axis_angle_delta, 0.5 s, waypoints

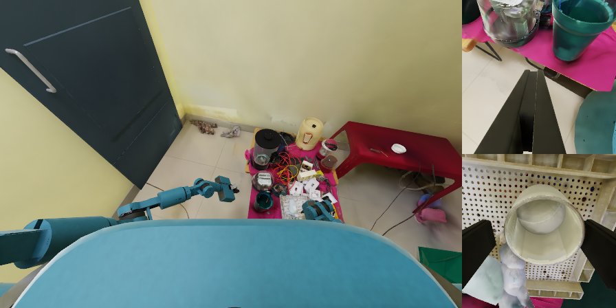R 318 -455 78, 6 -5 -100, -100 -5 -6, 72. L 457 -32 176, 19 -64 -74, -96 -27 -1, 0. Base. Camera 64 2 1095, 60 0 -80, 0 -100 0

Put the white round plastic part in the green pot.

right position: 0.0 0.3 4.1; rotation: 0.55 -0.20 0.81 0.2; gripper: 7.2
left rotation: 0.74 0.60 -0.30 0.1
